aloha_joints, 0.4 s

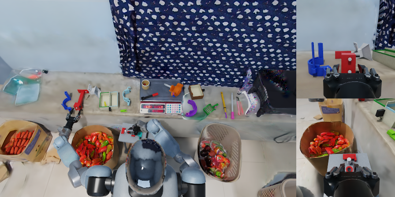R joints -36 82 -12 82 -15 -35 -52, 436 173 -49, 11 69 -71, 99 -16 0, 26. L joints 46 -58 -62 -43 -19 -15 53, 576 605 37, 99 -13 -7, -13 -99 1, 60. Camera -88 -12 1334, 52 2 -85, 4 -100 0
[0.803, -1.013, -1.079, -0.759, -0.324, -0.261, 0.926, 0.57, -0.624, 1.428, -0.210, 1.438, -0.254, -0.603, -0.910, 0.25]

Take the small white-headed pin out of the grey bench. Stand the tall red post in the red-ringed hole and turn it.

[0.745, -1.010, -1.052, -0.703, -0.306, -0.274, 0.913, 0.57, -0.594, 1.439, -0.265, 1.379, -0.200, -0.584, -0.846, 0.26]
